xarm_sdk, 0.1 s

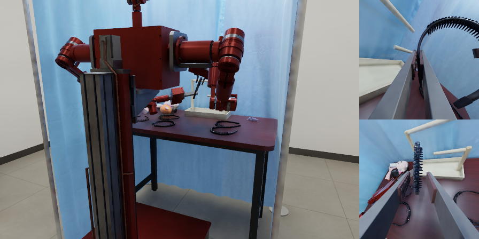R 522 -100 259, 72 38 -58, 22 -92 -34, 30. L 607 -45 176, 58 -81 14, -72 -42 55, 5. Camera -867 -548 387, 89 38 -25, 39 -92 0
right.set_servo_cartesian([521.6, -99.6, 258.6, -149.7, -48.1, -10.0])
right.set_gripper_position(275)
left.set_servo_cartesian([607.5, -44.8, 176.3, 75.4, -55.7, 47.7])
left.set_gripper_position(44)

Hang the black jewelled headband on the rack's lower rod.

right.set_servo_cartesian([521.7, -99.6, 258.5, -149.8, -48.1, -10.0])
right.set_gripper_position(269)
left.set_servo_cartesian([608.8, -42.2, 175.1, 75.6, -55.6, 47.6])
left.set_gripper_position(0)
